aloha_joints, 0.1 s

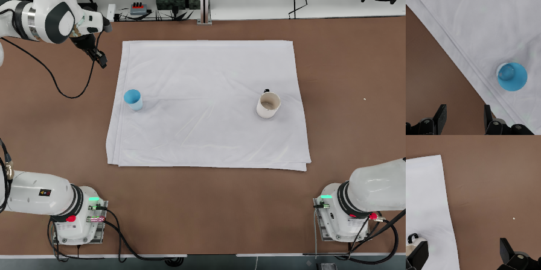R joints -5 5 2 -87 0 93 6, 589 -556 446, 3 -1 -100, -14 -99 1, 89. L joints -8 -4 -5 -126 1 123 27, 515 428 257, 3 1 -100, -64 -77 -2, 50. Camera -110 17 1029, 37 1 -93, -1 -100 -1
[-0.134, -0.063, -0.080, -2.195, 0.018, 2.149, 0.467, 0.57, -0.086, 0.089, 0.030, -1.520, -0.004, 1.626, 0.101, 1.00]

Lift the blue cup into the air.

[-0.160, -0.086, -0.095, -2.316, -0.004, 2.249, 0.595, 0.56, -0.086, 0.089, 0.030, -1.520, -0.004, 1.626, 0.101, 1.00]
